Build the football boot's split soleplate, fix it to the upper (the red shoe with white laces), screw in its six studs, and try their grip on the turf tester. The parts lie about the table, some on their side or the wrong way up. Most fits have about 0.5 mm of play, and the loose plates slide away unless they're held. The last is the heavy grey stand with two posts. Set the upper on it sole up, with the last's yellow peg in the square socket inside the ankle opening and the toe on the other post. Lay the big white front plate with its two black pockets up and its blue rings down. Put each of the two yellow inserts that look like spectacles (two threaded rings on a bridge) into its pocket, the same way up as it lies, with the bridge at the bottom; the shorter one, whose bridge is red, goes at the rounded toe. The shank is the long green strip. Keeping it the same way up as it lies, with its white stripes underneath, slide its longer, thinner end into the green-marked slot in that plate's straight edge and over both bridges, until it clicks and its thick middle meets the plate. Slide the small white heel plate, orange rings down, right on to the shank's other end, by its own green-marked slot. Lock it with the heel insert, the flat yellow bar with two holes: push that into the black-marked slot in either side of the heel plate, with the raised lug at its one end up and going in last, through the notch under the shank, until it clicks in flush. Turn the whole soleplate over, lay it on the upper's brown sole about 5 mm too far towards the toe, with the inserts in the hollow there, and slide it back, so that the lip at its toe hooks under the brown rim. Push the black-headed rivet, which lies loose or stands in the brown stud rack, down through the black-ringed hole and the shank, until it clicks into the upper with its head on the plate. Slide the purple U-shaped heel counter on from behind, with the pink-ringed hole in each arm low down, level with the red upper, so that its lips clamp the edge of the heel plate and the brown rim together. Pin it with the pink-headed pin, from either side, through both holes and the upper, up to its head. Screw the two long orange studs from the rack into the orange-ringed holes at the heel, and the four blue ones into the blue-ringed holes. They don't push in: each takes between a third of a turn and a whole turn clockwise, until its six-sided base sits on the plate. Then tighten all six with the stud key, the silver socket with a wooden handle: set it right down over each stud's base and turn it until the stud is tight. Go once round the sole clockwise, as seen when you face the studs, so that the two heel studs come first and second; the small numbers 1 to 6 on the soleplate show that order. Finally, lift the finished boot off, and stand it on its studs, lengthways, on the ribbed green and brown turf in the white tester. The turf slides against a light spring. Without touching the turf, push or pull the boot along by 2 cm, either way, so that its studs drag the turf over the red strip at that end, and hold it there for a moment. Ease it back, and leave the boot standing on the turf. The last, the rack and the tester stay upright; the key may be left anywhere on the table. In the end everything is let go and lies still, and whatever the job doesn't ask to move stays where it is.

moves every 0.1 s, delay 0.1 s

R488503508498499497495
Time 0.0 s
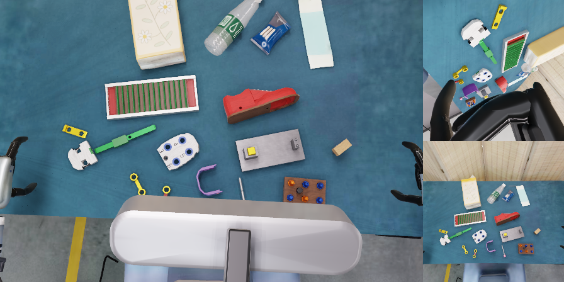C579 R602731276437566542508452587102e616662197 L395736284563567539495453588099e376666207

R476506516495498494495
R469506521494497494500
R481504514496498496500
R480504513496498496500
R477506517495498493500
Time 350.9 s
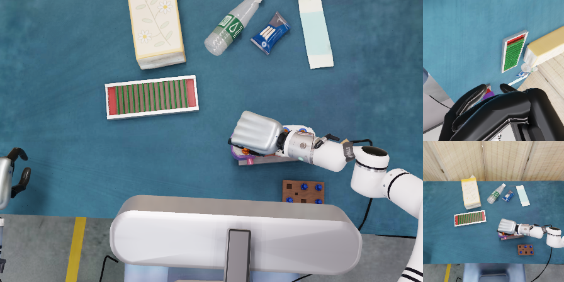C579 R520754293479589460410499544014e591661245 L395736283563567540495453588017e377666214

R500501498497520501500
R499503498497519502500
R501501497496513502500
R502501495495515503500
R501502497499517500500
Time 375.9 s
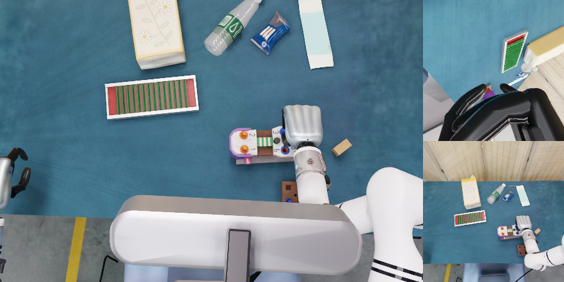C579 R543754303453588504508500600013e571656256 L395736283563567540495453588017e377666214

R500501499500512499519
R500501498500503499519
R501501499500500500511
hold
hold
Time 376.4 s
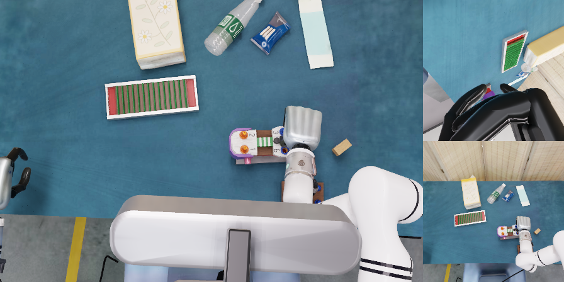C579 R543754303454588511522499598023e566659258 L395736283563567540495453588017e377666214

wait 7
R500497500499500500507
R500494500499500500507
R500489500500492500506
R500486501501484500500
R502490503501481500500
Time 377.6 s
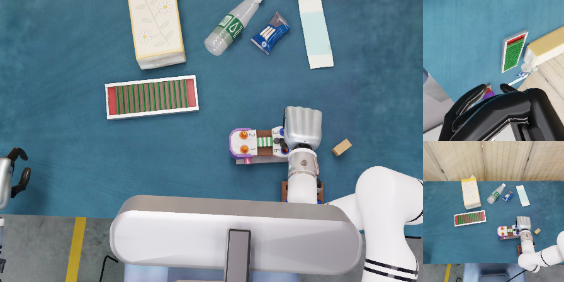C579 R543752302453588505514501599027e569655257 L395736283563567540495453588017e377666214

R502495503501481500500
R502498502501480500500
R502498502501480499500
R503498502501480499500
R502499502501480500500
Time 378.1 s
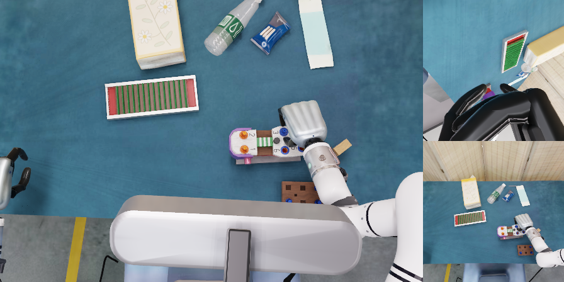C579 R543750303454588490479500598027e580649252 L395736283563567540495453588017e377666214

R503499502501480499500
R502499501501480498500
R502499501501480498500
R502499501501480499500
R502502502501479499500
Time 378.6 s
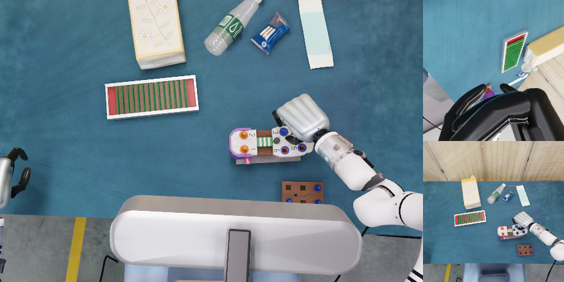C579 R543750303459587474447500585027e588647247 L395736283563567540495453588017e377666214

R502505501502479498500
R501508499502486498500
R499508498501494499500
R499505500
R499502500500500500492
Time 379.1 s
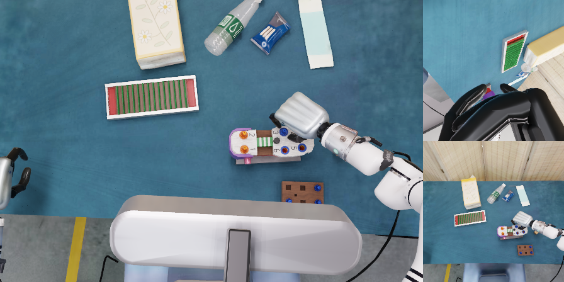C579 R544753303467588467430500571027e588651247 L395736283563567540495453588017e377666214

R499500500500500500492
R499501501500500500485
R499500502501500500488
hold
hold
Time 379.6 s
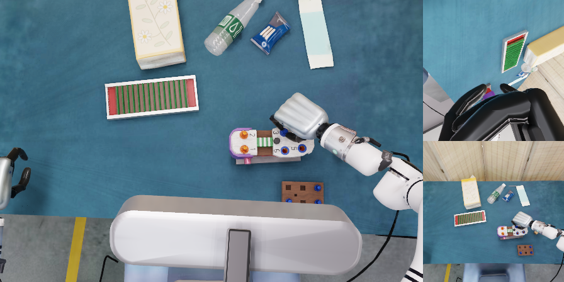C579 R544754303467588467430501571013e589652247 L395736283563567540495453588017e377666214

R499500500500508501500
R499500500500516501500
R500499500499521501500
R500499500499521501500
R500499500499522502500
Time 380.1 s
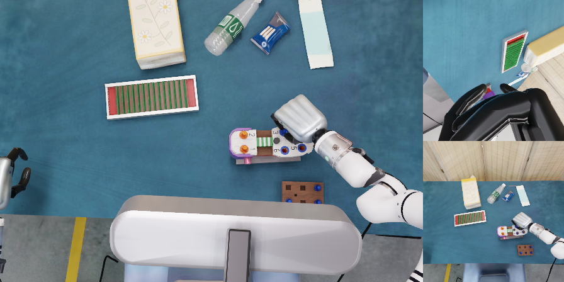C579 R543754303462589475446500584013e590651246 L395736283563567540495453588017e377666214

R499499501499521502500
R499500501499521502500
R499500501500521501500
R499499501500520501500
R499499501500520500500
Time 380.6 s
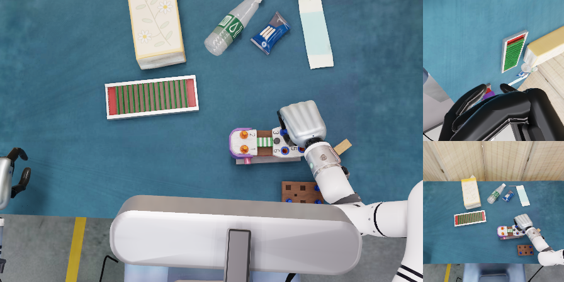C579 R543754303454588490480500598013e584654251 L395736283563567540495453588017e377666214

R500499500500520500500
R499499500501520500500
R500500500501520500500
R500500500500520500500
R500500500500512500519
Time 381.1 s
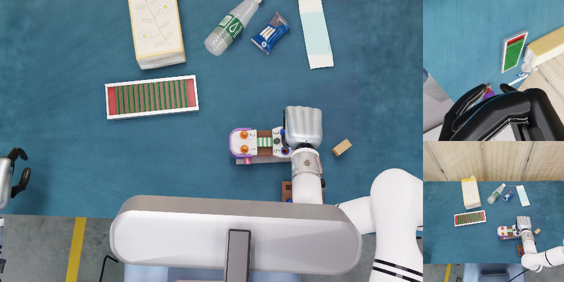C579 R543754303453588507515500599013e573660256 L395736283563567540495453588017e377666214

R500500500500504500519
R500499500500500500511
R500498501
R500499501
R500499502
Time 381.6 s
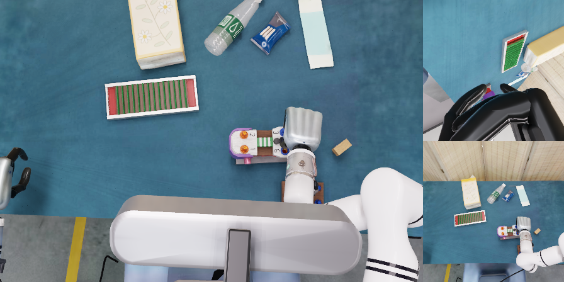C579 R543754303454588510522500598023e571660256 L395736283563567540495453588017e377666214

R500499502
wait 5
R501484499
R501468498500499500500
R511466490501492501500
R520474480500486502500
R528487473499484502500
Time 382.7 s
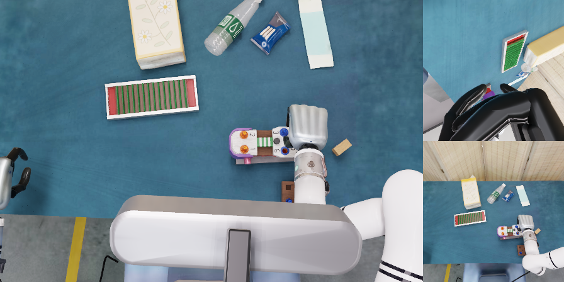C579 R545743300452588506513500599023e577651253 L395736283563567540495453588017e377666214

R526492474499482503500
R526499472499482502500
R526501472499482502500
R525506470498482502500
R527510471499481501500
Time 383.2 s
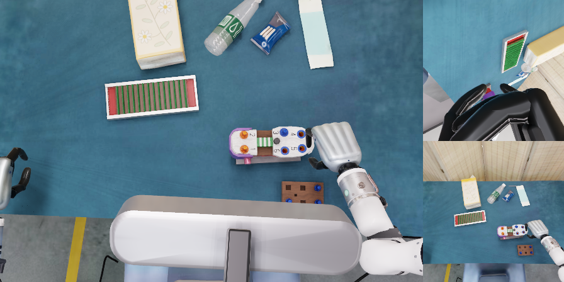C579 R556740287447584490482500598023e598641237 L395736283563567540495453588017e377666214

R523520473499483501500
R520527476499486500500
R513526480499489501500
R509528484499491501500
R506531488500493502500
